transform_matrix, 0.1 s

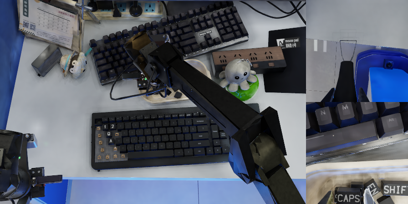R 475 15 33, 40 1 -92, 5 -100 1, 33. L 185 296 84, 18 2 -98, 7 -100 0, 24. Camera 4 4 878, 43 3 -90, 0 -100 -3
right matrix: 0.917 0.050 0.397 0.475 0.051 -0.999 0.006 0.015 0.396 0.014 -0.918 0.033; gripper: 0.033
left matrix: 0.981 0.075 0.178 0.185 0.073 -0.997 0.017 0.296 0.179 -0.004 -0.984 0.084; gripper: 0.024

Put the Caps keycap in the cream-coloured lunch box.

right matrix: 0.918 0.052 0.394 0.474 0.053 -0.999 0.008 0.015 0.394 0.014 -0.919 0.034; gripper: 0.032
left gripper: 0.000
